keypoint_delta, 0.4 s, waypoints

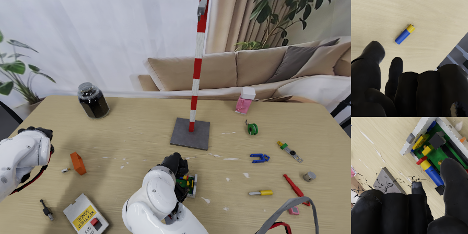R 13 557 227, 18 98 -3, -20 0 -98, 41, tips 3 -122 207, 15 -167 198, -4 -128 129, 4 -129 100, 23 -132 101. L -510 544 339, 1 100 5, -77 -2 64, 22, tips -12 145 193, -2 166 184, -21 139 96, -6 135 87, 10 128 81. Camera 621, -1 74 68, 100 1 0

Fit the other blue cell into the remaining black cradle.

R500500500501500504499500495t500500500i500500500 L456520515483499486482502501t500500500i500500500
